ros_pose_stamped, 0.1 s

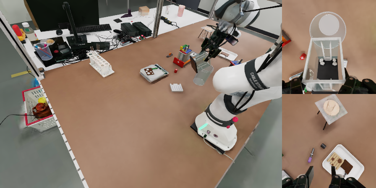R 489 -247 310, 7 -35 -93, -64 -74 22, 39. L 287 285 223, 11 19 -98, -88 47 0, 67. Camera 4 1103 672, 47 -47 -75, -64 -76 8
right_pose: {position: {x: 0.4890, y: -0.2472, z: 0.3104}, orientation: {x: 0.928, y: -0.327, z: 0.094, w: 0.154}}
right_gripper: {position: 0.0392}
left_pose: {position: {x: 0.2874, y: 0.2847, z: 0.2231}, orientation: {x: -0.510, y: 0.853, z: 0.054, w: 0.095}}
left_gripper: {position: 0.0673}

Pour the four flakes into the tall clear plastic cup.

right_gripper: {position: 0.0398}
left_pose: {position: {x: 0.2868, y: 0.2874, z: 0.2279}, orientation: {x: -0.513, y: 0.851, z: 0.055, w: 0.099}}
left_gripper: {position: 0.0275}
